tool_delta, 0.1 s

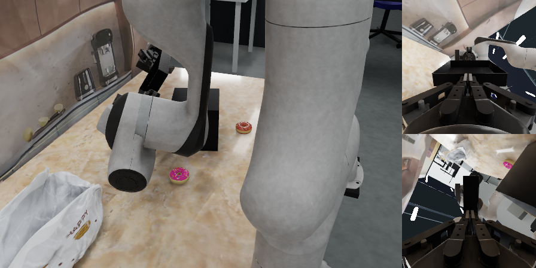R -142 413 991, 3 -1 -100, 84 54 2, 1. L -142 413 800, -3 0 100, 54 -84 1, 1. Camera 631, 0 55 84, 100 0 0

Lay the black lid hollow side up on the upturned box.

R488517501501500483499 L482513514499498517499
